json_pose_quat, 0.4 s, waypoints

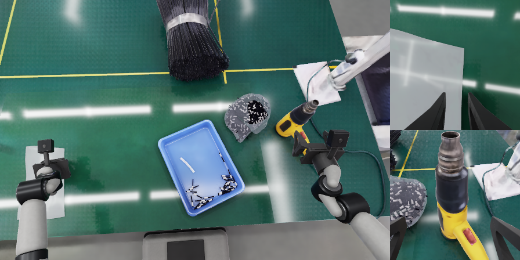R 519 -423 200, 91 -7 -40, -8 -100 0, 89. L 524 435 16, 49 17 -86, 12 -98 -13, 24. Camera 340 -22 852, 32 -6 -95, -8 -100 3
{"right": {"position": [0.519, -0.423, 0.200], "rotation": [0.023, 0.836, -0.033, 0.547], "gripper": 0.089}, "left": {"position": [0.524, 0.435, 0.016], "rotation": [0.079, -0.963, -0.039, -0.255], "gripper": 0.024}}

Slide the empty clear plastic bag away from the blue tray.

{"right": {"gripper": 0.090}, "left": {"position": [0.529, 0.433, 0.012], "rotation": [0.079, -0.962, -0.033, -0.258]}}
